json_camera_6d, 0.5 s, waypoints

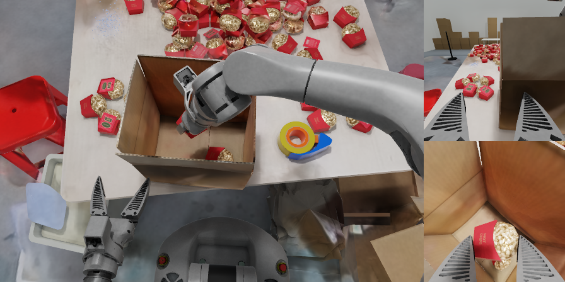R -45 -56 822, -18 7 98, 80 -57 19, 91. L -233 107 806, 3 -75 66, 100 2 -2, 119. Camera 979, -2 -36 -93
{"right": {"position": [-0.045, -0.056, 0.822], "rotation": [-0.577, -0.816, -0.042, 0.798, -0.574, 0.186], "gripper": 0.091}, "left": {"position": [-0.233, 0.107, 0.806], "rotation": [0.000, -0.660, -0.751, 1.000, 0.022, -0.019], "gripper": 0.119}}

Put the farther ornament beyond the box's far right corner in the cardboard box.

{"right": {"position": [-0.098, 0.006, 0.934], "rotation": [-0.609, -0.787, 0.100, 0.786, -0.583, 0.205], "gripper": 0.050}, "left": {"position": [-0.233, 0.107, 0.806], "rotation": [0.000, -0.660, -0.751, 1.000, 0.022, -0.019], "gripper": 0.119}}
